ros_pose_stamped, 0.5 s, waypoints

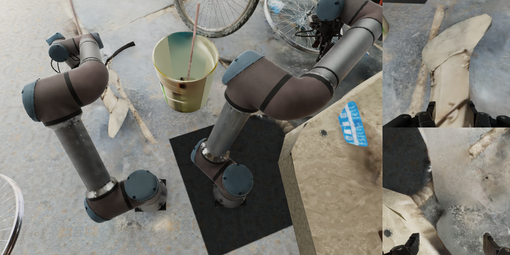R 487 -566 360, -9 -9 -99, 98 -18 -8, 87. L 562 460 76, -32 -43 -85, -59 79 -18, 48. Camera -186 14 1043, 45 -3 -89, -5 -100 1
right_pose: {position: {x: 0.4871, y: -0.5658, z: 0.3601}, orientation: {x: 0.765, y: 0.641, z: -0.064, w: 0.004}}
right_gripper: {position: 0.0872}
left_pose: {position: {x: 0.5616, y: 0.4601, z: 0.0764}, orientation: {x: 0.281, y: -0.919, z: 0.164, w: 0.223}}
left_gripper: {position: 0.0479}

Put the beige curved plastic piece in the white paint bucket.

right_pose: {position: {x: 0.3978, y: -0.6858, z: 0.3618}, orientation: {x: 0.831, y: 0.553, z: -0.054, w: -0.007}}
left_pose: {position: {x: 0.5616, y: 0.4599, z: 0.0762}, orientation: {x: 0.281, y: -0.919, z: 0.164, w: 0.223}}
left_gripper: {position: 0.0483}
